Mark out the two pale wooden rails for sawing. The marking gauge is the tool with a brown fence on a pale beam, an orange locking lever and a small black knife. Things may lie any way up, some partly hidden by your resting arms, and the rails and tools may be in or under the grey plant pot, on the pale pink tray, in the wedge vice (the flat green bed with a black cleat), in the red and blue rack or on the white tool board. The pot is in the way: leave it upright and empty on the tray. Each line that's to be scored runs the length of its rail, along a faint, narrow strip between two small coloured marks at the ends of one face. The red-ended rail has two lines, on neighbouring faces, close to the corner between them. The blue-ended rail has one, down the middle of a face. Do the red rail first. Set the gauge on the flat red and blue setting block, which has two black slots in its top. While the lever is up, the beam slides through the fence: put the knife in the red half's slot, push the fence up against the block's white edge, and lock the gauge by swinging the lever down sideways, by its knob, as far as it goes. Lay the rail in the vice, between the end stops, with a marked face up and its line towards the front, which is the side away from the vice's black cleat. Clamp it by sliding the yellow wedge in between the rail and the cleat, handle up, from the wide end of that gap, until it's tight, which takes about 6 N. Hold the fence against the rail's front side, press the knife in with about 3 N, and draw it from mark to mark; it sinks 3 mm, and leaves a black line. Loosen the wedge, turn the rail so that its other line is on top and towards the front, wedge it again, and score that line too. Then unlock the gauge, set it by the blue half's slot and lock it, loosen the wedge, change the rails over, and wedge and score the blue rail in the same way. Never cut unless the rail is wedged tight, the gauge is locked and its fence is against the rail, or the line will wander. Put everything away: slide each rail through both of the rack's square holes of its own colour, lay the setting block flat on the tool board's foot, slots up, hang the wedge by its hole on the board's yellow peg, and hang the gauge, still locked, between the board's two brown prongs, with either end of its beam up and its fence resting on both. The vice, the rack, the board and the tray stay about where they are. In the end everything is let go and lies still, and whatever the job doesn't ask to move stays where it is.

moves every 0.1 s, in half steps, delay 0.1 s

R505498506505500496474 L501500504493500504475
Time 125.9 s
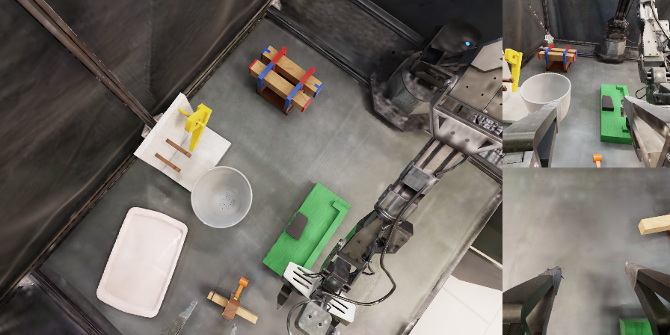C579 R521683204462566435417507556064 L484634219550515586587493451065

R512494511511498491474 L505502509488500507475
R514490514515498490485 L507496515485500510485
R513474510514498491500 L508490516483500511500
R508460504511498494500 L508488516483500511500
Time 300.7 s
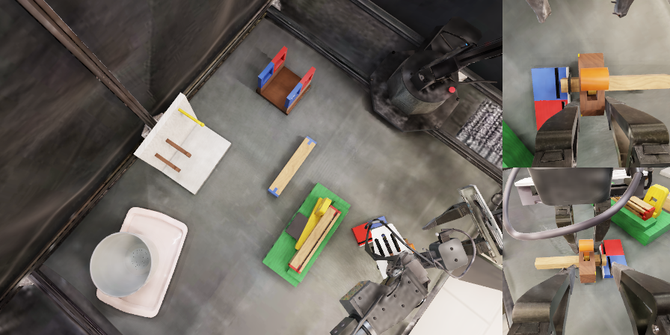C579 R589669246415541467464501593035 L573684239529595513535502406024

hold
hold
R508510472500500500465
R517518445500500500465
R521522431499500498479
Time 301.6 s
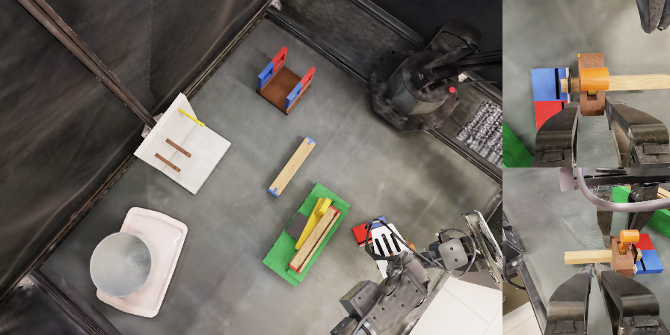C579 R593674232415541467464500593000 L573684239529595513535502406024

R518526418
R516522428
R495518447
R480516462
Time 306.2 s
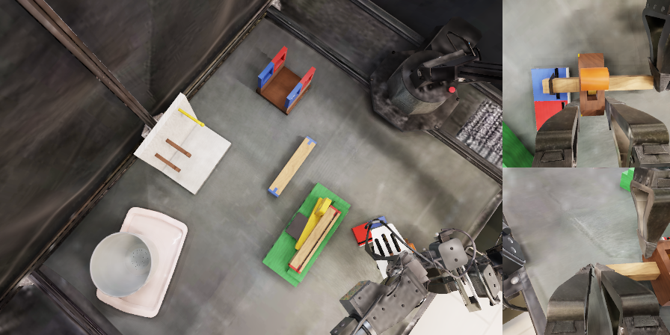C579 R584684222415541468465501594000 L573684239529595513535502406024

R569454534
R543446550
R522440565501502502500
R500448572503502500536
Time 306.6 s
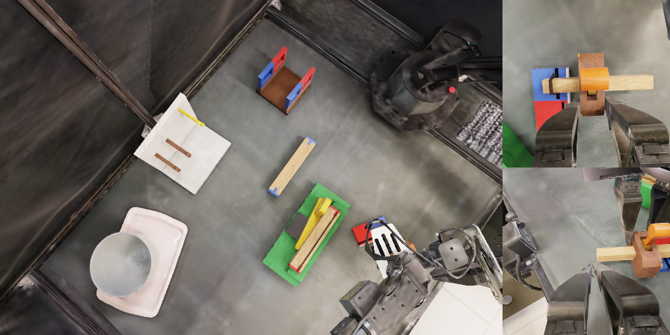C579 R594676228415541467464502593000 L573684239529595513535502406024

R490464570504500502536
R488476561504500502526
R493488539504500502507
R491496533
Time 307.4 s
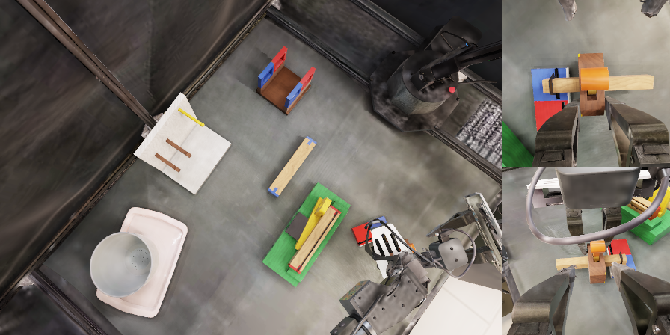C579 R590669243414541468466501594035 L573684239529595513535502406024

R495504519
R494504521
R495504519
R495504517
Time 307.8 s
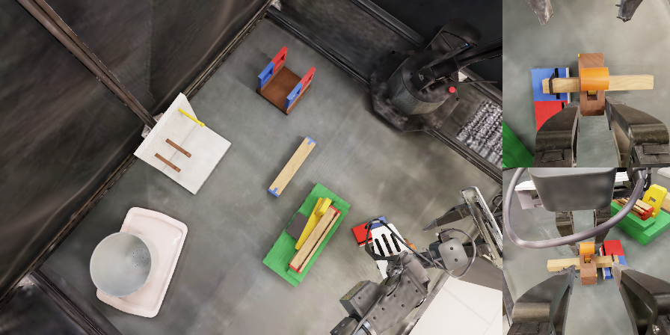C579 R589669246414541469466501594035 L573684239529595513535502406024

R497506513
R501504507
R502506506
R502504506
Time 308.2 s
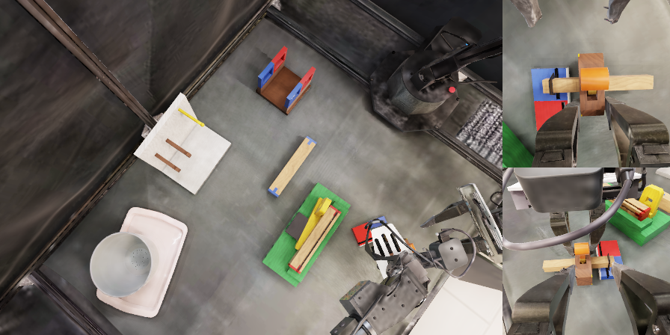C579 R588669247415541468466501594036 L573684239529595513535502406024

R502504506
R502504506
R501504504
hold
hold
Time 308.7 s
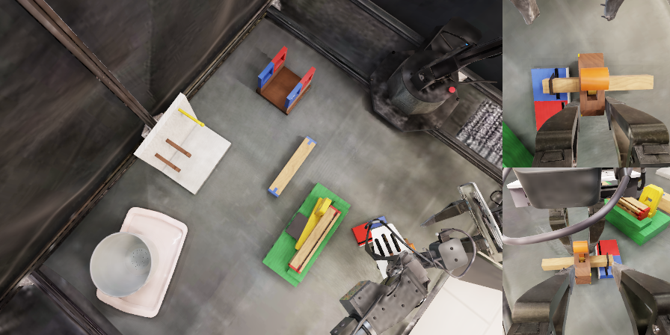C579 R588669247415541468465501594036 L573684239529595513535502407024

hold
L499500498498500501490
L495506497
L495508494
L494514492497500503490
L493516495
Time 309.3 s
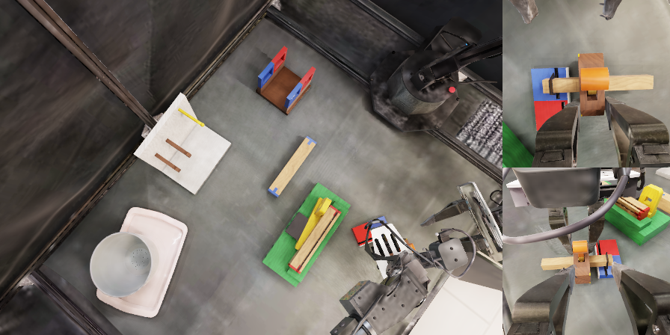C579 R588669248415541468465501594036 L573684239529595513535502407024

L493518495
L495524494
L495526494
L494524492
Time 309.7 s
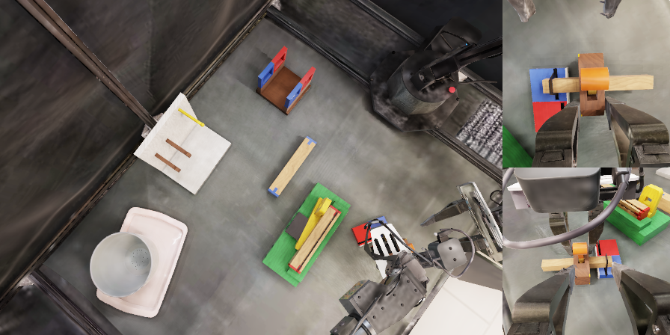C579 R588669248415541468465501594036 L573685239529595513536502407024

L494518492
L493514495
L493514495
L493514495
L495514494
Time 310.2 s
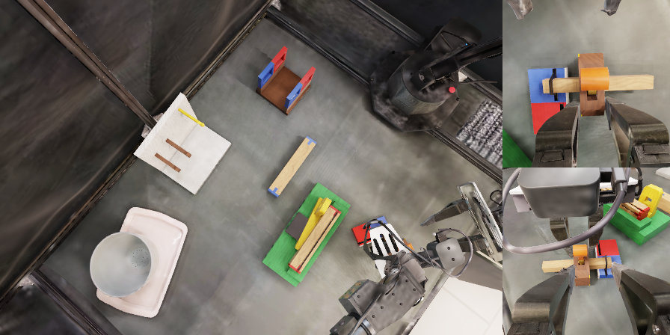C579 R588669248415541468465501594036 L573686238529595512536501407024

L495510497
L495510497
L496508495
L496508498
L497506497
L496508495
L496508495
L497506497
L496508498
R482506497 L494504508
R467512494500498497500 L490502516
R459514494 L491502520
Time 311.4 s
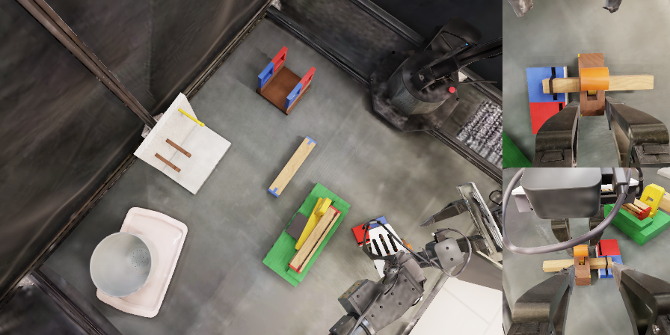C579 R588670247415541467464501593036 L573687238529595512536501407024

R463510496 L491500523
R472506494 L492500525
R477506493 L491500523
R477508493 L492500519
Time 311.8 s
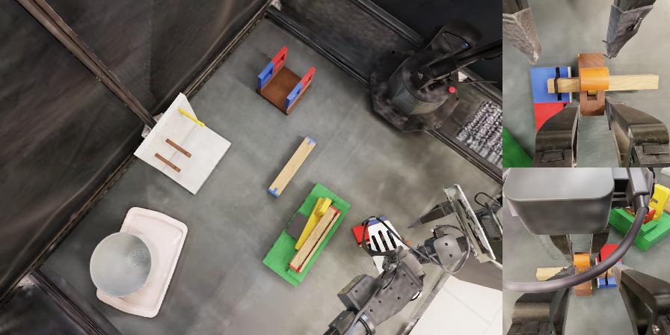C579 R582672246416542467464501593036 L572687240528595511535500406024

R479508494 L491500518
R481508495 L492498519
R479508496 L492500522
R479508496 L492500519
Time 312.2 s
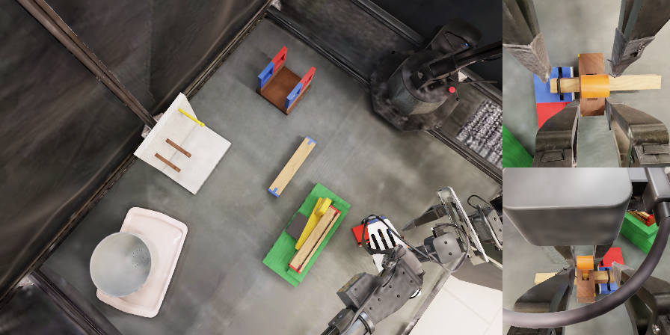C579 R580673245416542466463501593036 L572687240528595511535500406024

R484504500 L492500519
R490502500 L494500515
R494500499 L494500515
R494500499 L491500515
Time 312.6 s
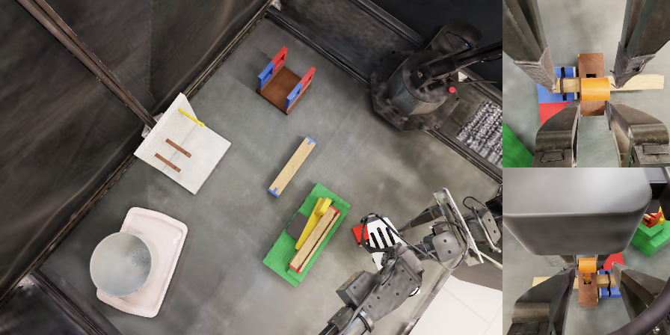C579 R578674245416542467464501593036 L572687241528595511535500406024

R494500502 L496498514
R494500502 L495500512
R496500501 L495498509
L497498505
L497500505
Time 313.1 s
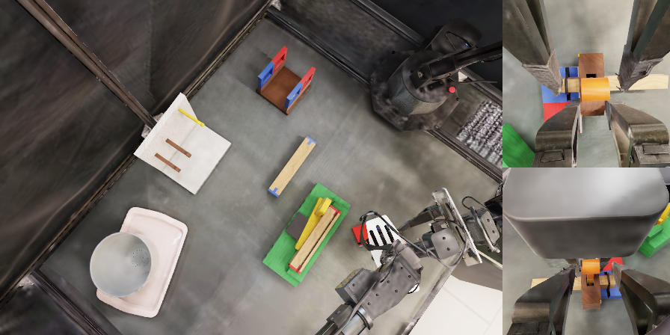C579 R578674245415542467464501593036 L572687242528595511535500406024

L498498504
L498500504
L498500504
L498500504
L498500504
L498500504
L497500503
L497500503
hold
R493500495
R488500492
R491500492498500501464
R496500495500500503464
R502500496501500502479
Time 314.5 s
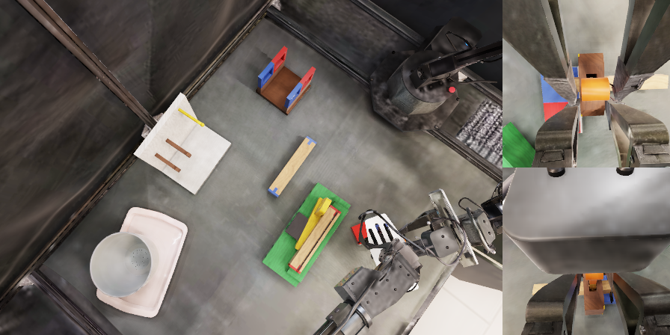C579 R576674244415542467464500593020 L571687243528595511536501407024

R502500496500500500484 L502498496
R502500496500500500484
R502500496500500500484
R514504499
R525506503
R533512506
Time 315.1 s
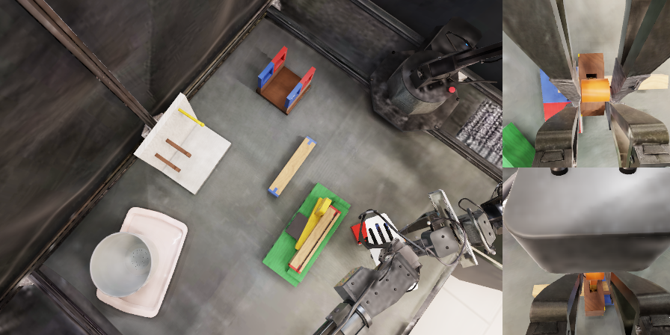C579 R576674244414541468465500594017 L571687243528595511535501406024

R539518507
R535524505499498496490 L502500496
R529524504
R520518502
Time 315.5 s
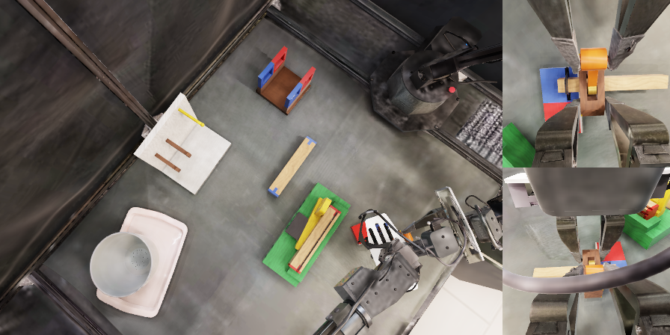C579 R581676246414541468465499594017 L571687243528595511535501406024

R517520499
R516518497
R513520497
R512518496
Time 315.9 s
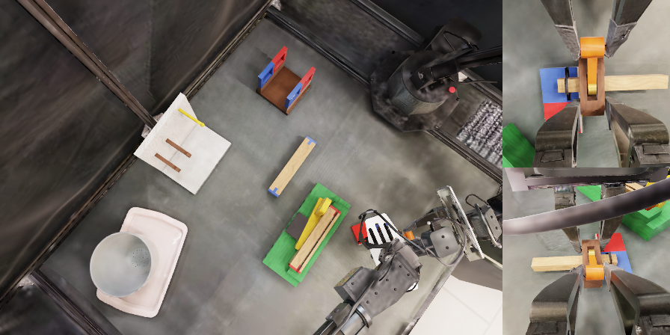C579 R583679247415541469465499594017 L571687243528595511535501406024

R509512495
R510510497
R509510498
R509510498
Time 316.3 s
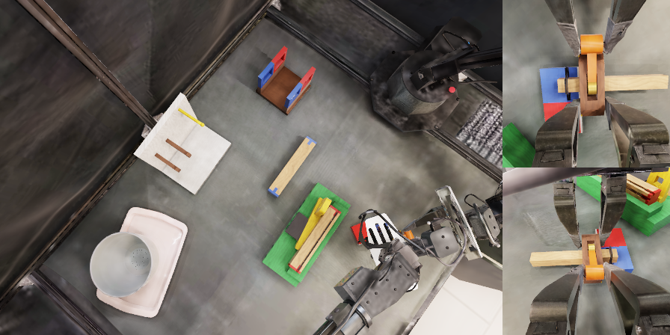C579 R584681247414541469465499594017 L571687243528595511535501406024

R507510499
R507510496
R507510499
R509510498
R507510496
R507510496
R509510498
R509510498
R509510498
R504506499500498497519
R502502499500500500519
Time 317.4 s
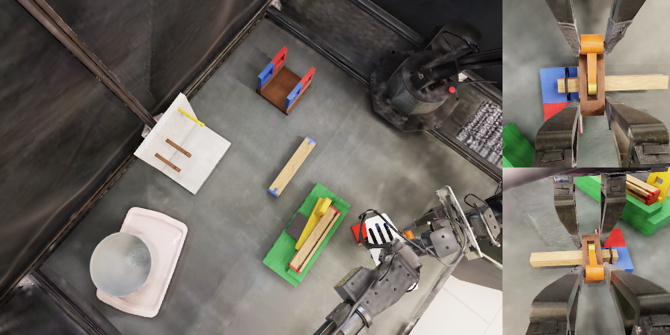C579 R584681247414541468465499594019 L571687243528595511535501406024

R525490508500500500516
R551474518
R558464520496506493522 L499470496500500503490
R551458521495512484522 L498440494
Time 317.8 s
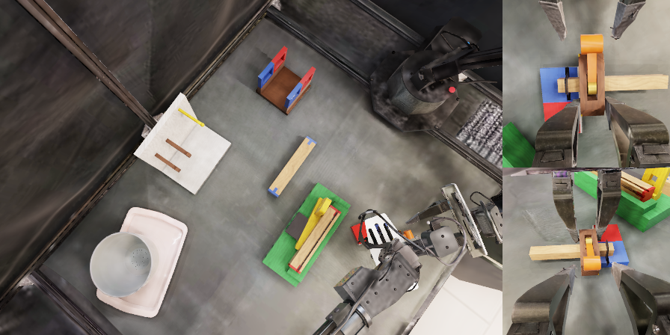C579 R588680249414541470466498594040 L571687243528595511536500407024

R530466517496514485512 L501432494
R504470512495516484500 L501416479502496499490
R490474510496516483500 L495404465502492499490
R481470508495520478500 L489400452501492502490
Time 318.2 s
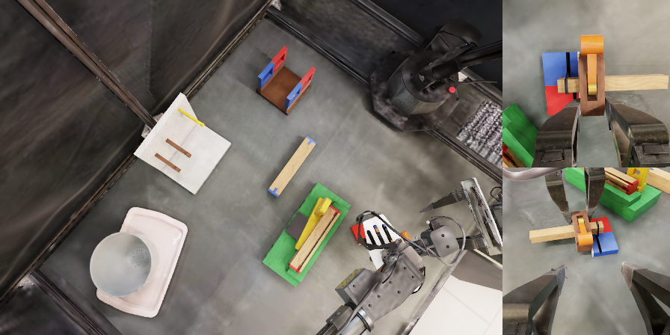C579 R592675252415548476474502597057 L567681242522597509540500408024

R483478504495514484500 L496428454
R477478503495514484500 L493444441500498500490
R471478506496516483500 L483452429498496501490
R459474507496520480500 L475446419500494503490
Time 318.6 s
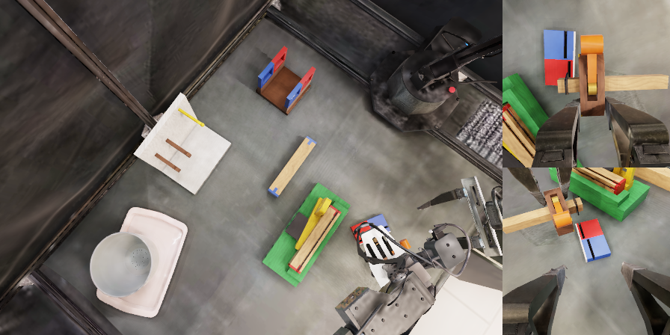C579 R588672254418555484484506599057 L562672236519598509546500411024

R468480503496516485500 L488454435
R468480503496514485500 L485462435501498502490
R463478502495516484500 L476468427500496503490
R453474502494520479500 L470466419498494504490
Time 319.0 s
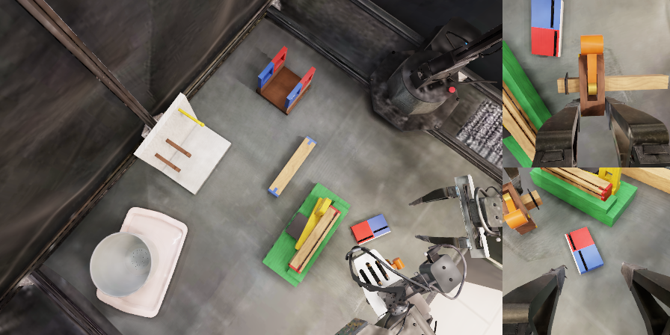C579 R582670256422563492495507600057 L556668226515598509551500414024

R462480500493516485500 L482470434
R462482500493514485500 L480476434498498501490
R459480500495514484500 L475480428498496501490
R447478502495518481500 L467480419498494504490
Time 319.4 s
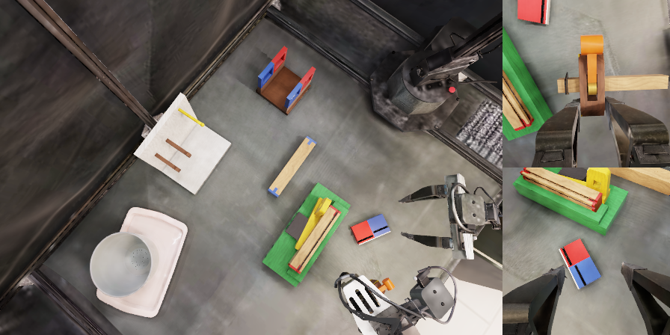C579 R574667257428570499506508599057 L550665216511599508557500418024

R457480501496516485500 L482482434
R460482502494514487500 L478486432500500503490
R456482500495516484500 L470490429498496504490
R446480500493518482500 L467490419498496504490
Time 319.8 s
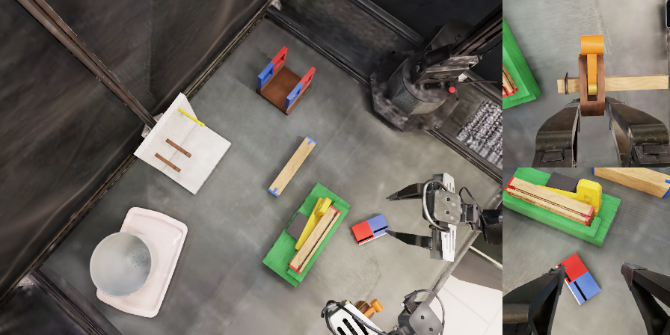C579 R567665258435576505517507598057 L544663206508599507561501421024

R456484500494516487500 L478492435
R458484499491516486500 L475498435498498504490
R456484497492516484500 L469502430497494505490
R448484499493518482500 L464504421497494505490
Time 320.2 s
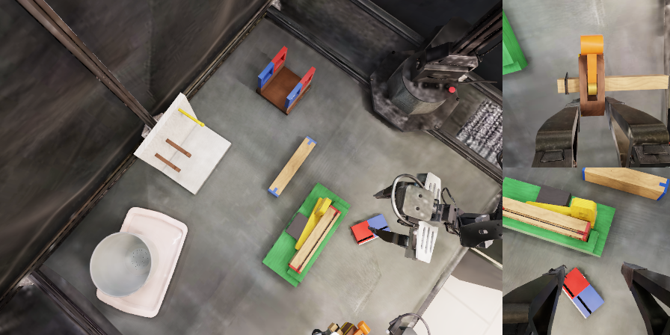C579 R559664260444582511528506596057 L537663195505600506566501425024

R458486499493514488500 L474502436
R458490499494516487500 L490500462
R456496497495516484500 L500502482
R453498500495518484500 L507500489
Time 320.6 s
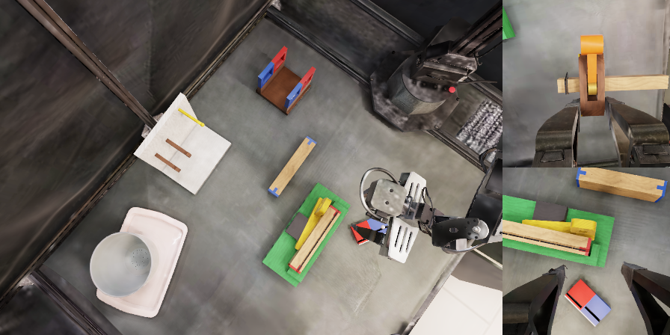C579 R551662261453587514538505592057 L532663188503600505568502427024

R462498500496514488500 L507498489
R472502497497512490500 L505500491
R478504495497510490500 L505498493
R479506496496510493500
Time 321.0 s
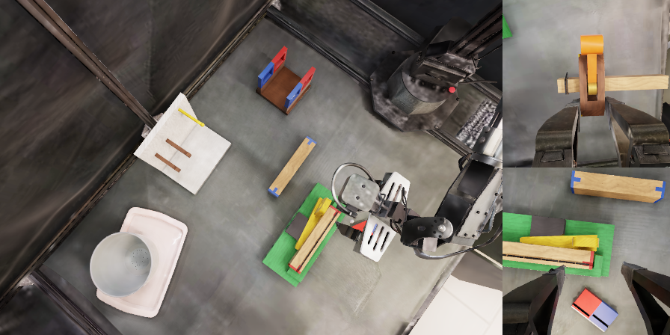C579 R545663262462591518547503588057 L533663186503600505567502426024

R480504498496508493500
R483502495495506494500
R483502495495508494500
R483504495495508494500
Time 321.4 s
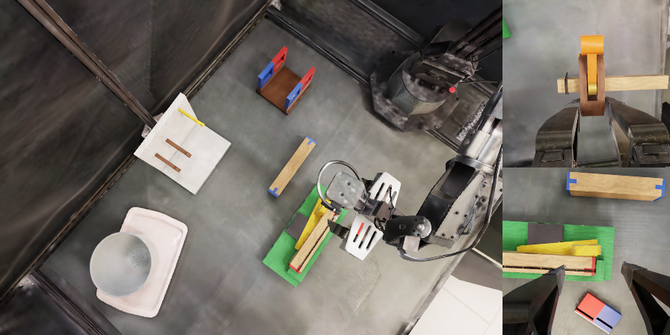C579 R542665262467593519552501586057 L533663186503600505567502426024

R486502496496506495500
R491498495
R494494492
R496494493
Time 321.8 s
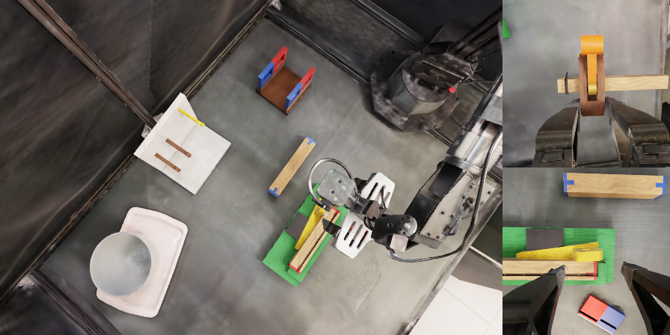C579 R541666263471594520555500584057 L533663186503600505567502425024

R496496493
R495494494
R496496495
R497496497
hold
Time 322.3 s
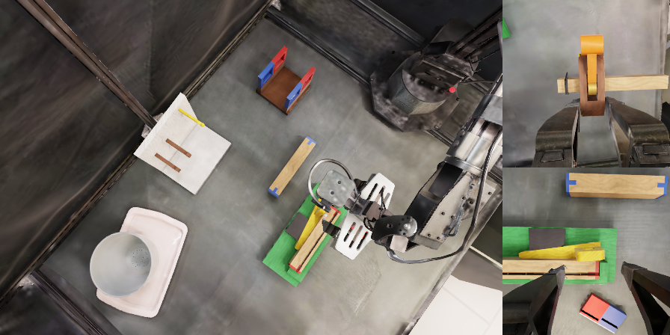C579 R540665262471594519555500584057 L533663186503600505567502425024

hold
R491522502
R485540504
R486542509502498499500
R491544515
R494542515
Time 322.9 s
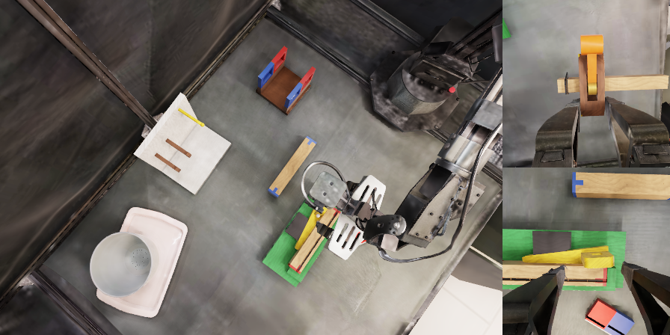C579 R538669261470594517554502584057 L533663186503600505567502425024

R495542517
R497532515
R501520514
R504512512
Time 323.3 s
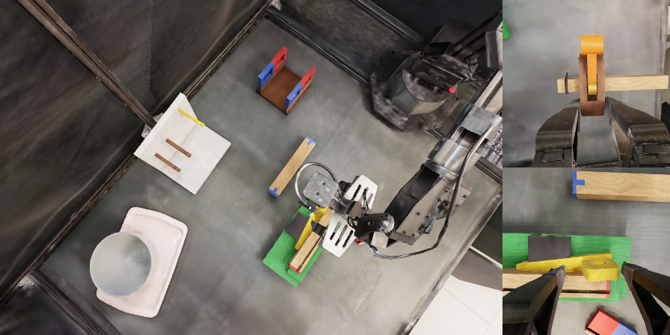C579 R536674262470594516553502585057 L533663186503600505567502425024

R504510512504502499490
R504510512504502499490
R504510512504502499494
R505508509
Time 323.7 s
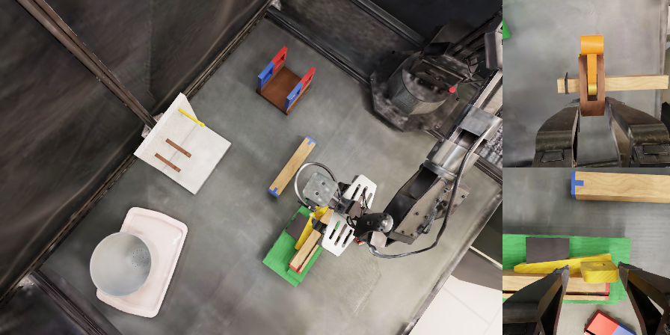C579 R536675263470594517553501585048 L533663186503600505567502425024

R504504505
hold
R501500502500500500460
R502500499500498500460
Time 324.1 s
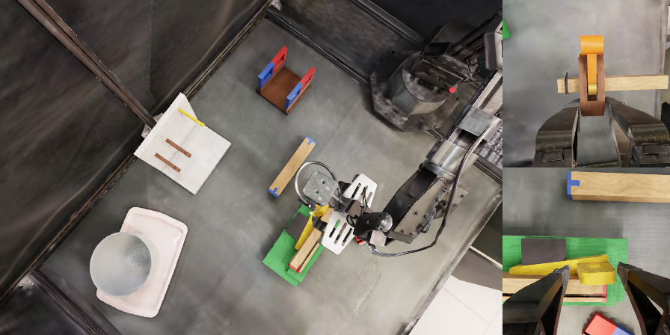C579 R537675263470594518554500584042 L533663186503600505567502425024

R500500497498498501464
R502502499500498500464
R499500498498500501464
R502502499
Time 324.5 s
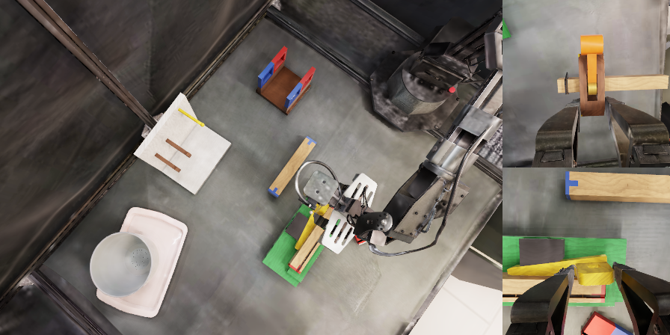C579 R537675264470594519554500584037 L533663186503600505567502425024

R501504502
R504504505
R506506511
R507506512
R510506515
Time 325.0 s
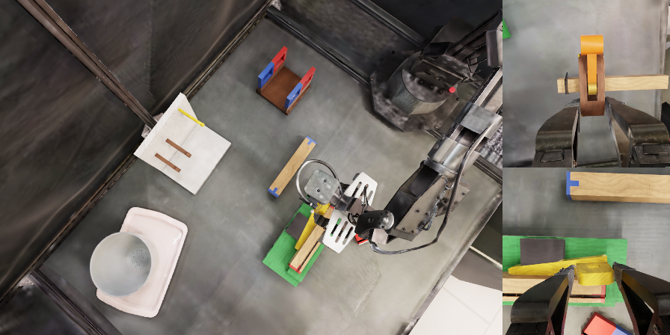C579 R537675264469594517554502584037 L533663186503600505567502425024

R512506521
R513506523
R511508520
R509506514
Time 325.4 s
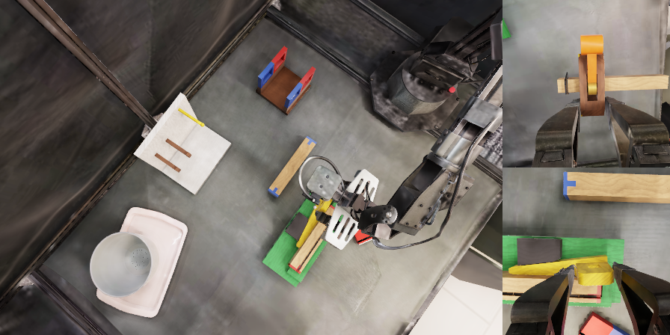C579 R538675265468594516553504585037 L533663186503600505567502425024

R507506512
R506506511
R506506511
R507508512
R506506511
R506506511
R513504525
R520502538
R518500534
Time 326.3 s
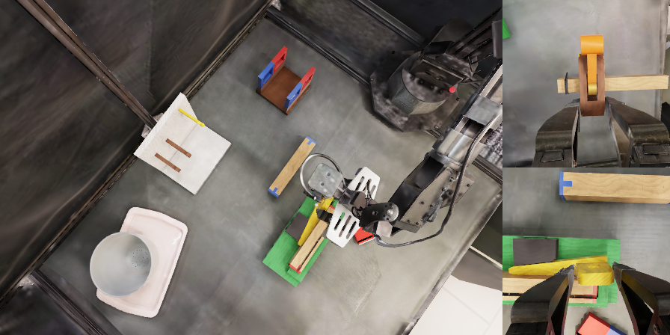C579 R539675267469594516553503585037 L533663186503600505567502425024

R516500529
R512500527
R512500527
R509500524
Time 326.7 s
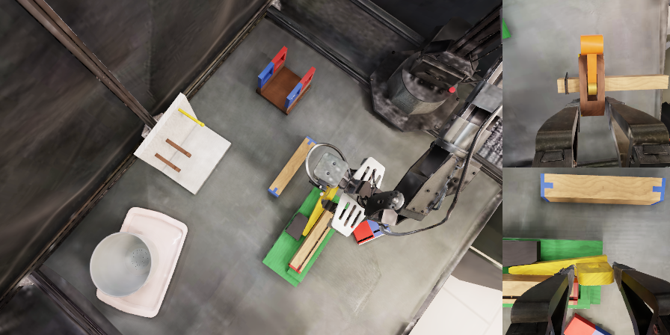C579 R541675271469594517554502584037 L533663186503600505567502425024

R505500519
R505500516
R507500518
R506502521
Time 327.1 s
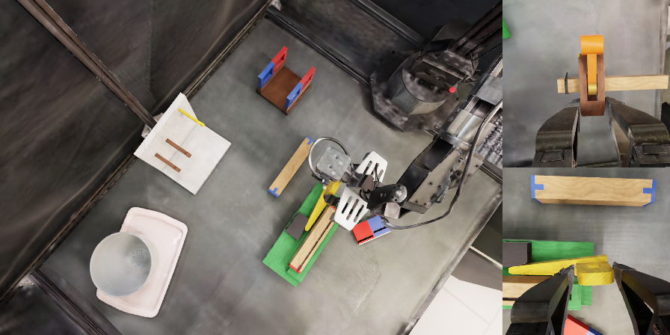C579 R543675274469594517554502584037 L533663186503600505567502425024

R505502516
R502502512
R501502507
R499502506
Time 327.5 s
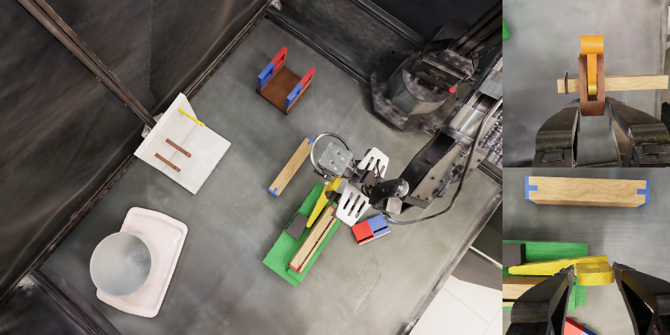C579 R543675275469594517554502584037 L533663186503600505567502425024

R501502507
R499500506502500499515
R499502506502500499515
R500502503502500499513
hold
R502498493
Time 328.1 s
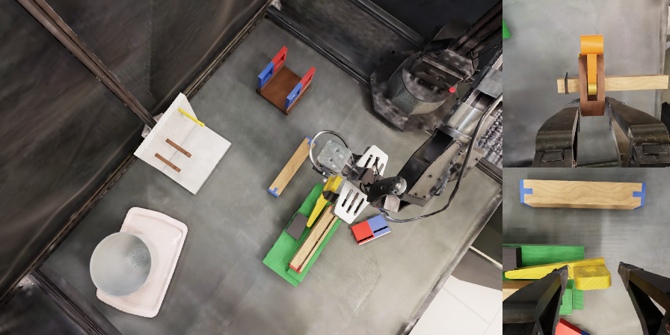C579 R543676277470594518554501584050 L533663186503600505567502425024

R502498496
R502500496
hold
R500498497
R500498497
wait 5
R509472492
R517442486
R516436482497486497500
R510448481498472494500
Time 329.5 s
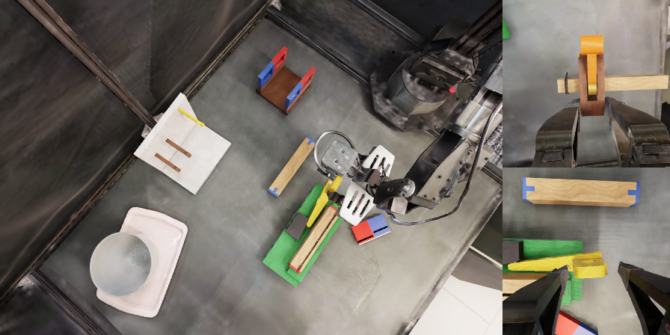C579 R545671276471594519552499585050 L533663186503600505567502425024

R503468482500464490500
R499478480500460490500
R495482478498460491500
R492484478498462491500
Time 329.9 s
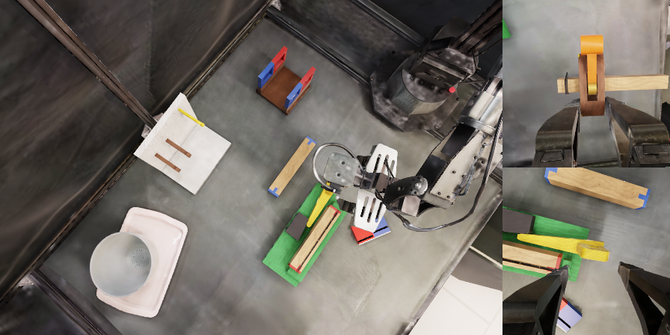C579 R547666273473595514530495595050 L533663186503600505567502425024

R488486476498462491500
R487488477498462491500
R485492476498462491500
R487494475498462488500
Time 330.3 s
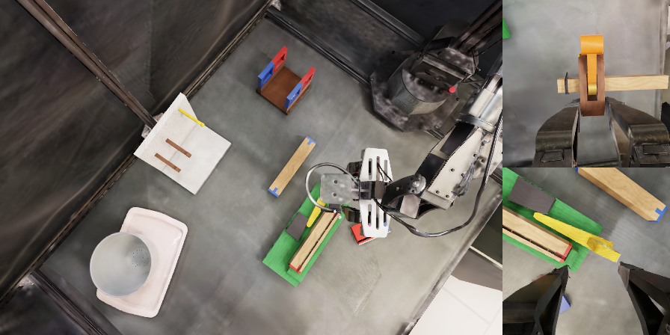C579 R546665269476597508503493600050 L533663186503600505567502425024

R487498475498462488500
R485498476500462490500
R485500476500462490500
R487500475500462490500
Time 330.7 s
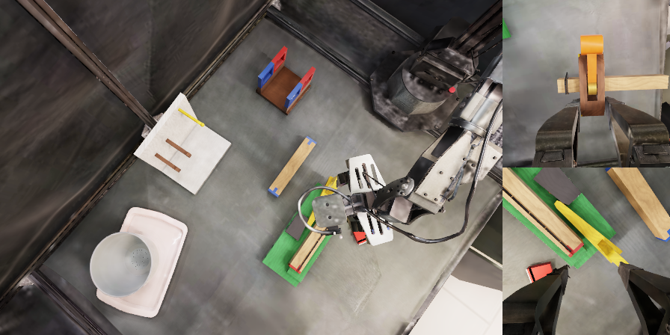C579 R545665265482598504475492597050 L533663186503600505567502425024

R485502476498462488500
R485502476498462488500
R487502477498464488500
R488504479500464490500
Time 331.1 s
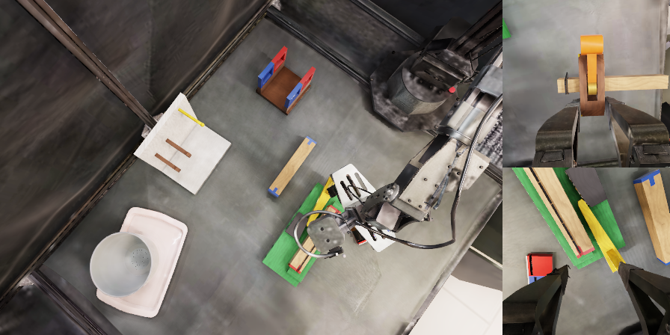C579 R544666261489599501450493586050 L533663186503600505567502425024

R489506480498466491500
R489506483498468491500
R489502486496476493500
R490504488498478494500
